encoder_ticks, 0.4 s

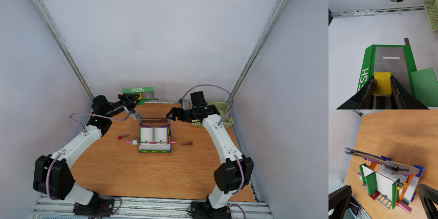R joints 14 101 102 -55 -36 14, 403 -103 274, 31 68 -66, 31 -73 -61, 91. L joints -13 92 73 24 39 92, 447 90 382, 60 -79 6, 10 0 -99, 20. Camera -51 -64 895, 63 2 -77, 3 -100 0
2211,3197,3203,1424,1644,2213,91,1899,3093,2875,2322,2497,3090,20

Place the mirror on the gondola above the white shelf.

2210,3194,3197,1423,1646,2212,92,1779,3112,2790,2384,2434,3072,0
